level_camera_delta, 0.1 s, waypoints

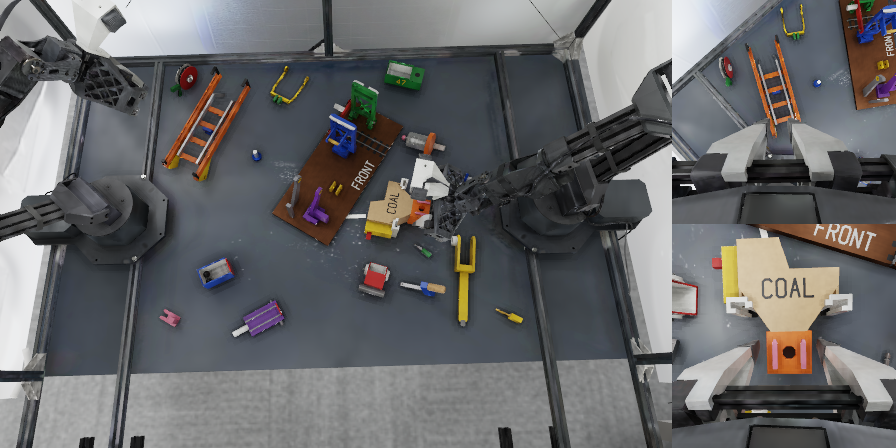R 170 916 320, -48 87 11, 22 0 97, 62. L -355 669 462, 33 86 39, 77 0 -64, 19. Camera 968, -1 95 30, 100 1 0

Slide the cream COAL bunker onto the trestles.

R499500501501500500501 L499500500500500500499
